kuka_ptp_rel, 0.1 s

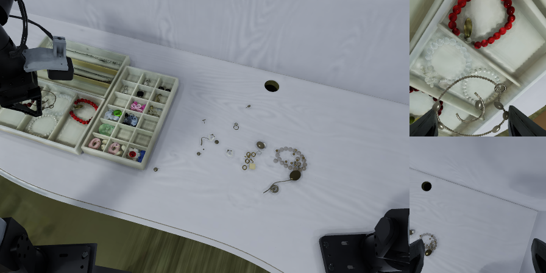R joints -13 78 99 -85 -5 -12, 276 -358 306, 46 -2 -89, 1 -100 2, 98. L joints 5 104 77 -67 0 75, 313 341 77, -6 0 -100, -94 -35 6, 65. Camera -34 27 567, 46 -5 -89, -4 -100 3

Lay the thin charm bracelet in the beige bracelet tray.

L: PTP_REL {A1 2.36, A2 2.76, A3 2.65, A4 0.20, A5 -0.04, A6 4.57}
L: GRIP(60.2)
